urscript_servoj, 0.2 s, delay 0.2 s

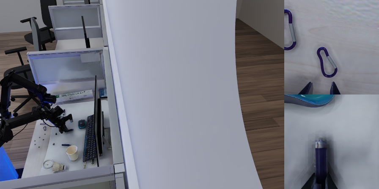R joints 32 147 142 -57 10 18, 522 -5 69, 44 8 -90, 21 -98 1, 12. L joints -13 110 81 -59 -2 155, 354 219 42, -2 1 -100, -19 98 1, 22. Camera 874 -1278 1305, 13 79 -60, 99 -16 0
servoj([0.5633, 2.5676, 2.4737, -0.9987, 0.1760, 0.3114]) # right
rq_move(219) # right
servoj([-0.2186, 1.9245, 1.4141, -1.0232, -0.0266, 2.7101]) # left
rq_move(191) # left

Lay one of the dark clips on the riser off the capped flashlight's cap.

servoj([0.5607, 2.5788, 2.5738, -1.0973, 0.1460, 0.2564]) # right
rq_move(255) # right
servoj([-0.2164, 1.9670, 1.3873, -0.9514, -0.0271, 2.7633]) # left
rq_move(224) # left
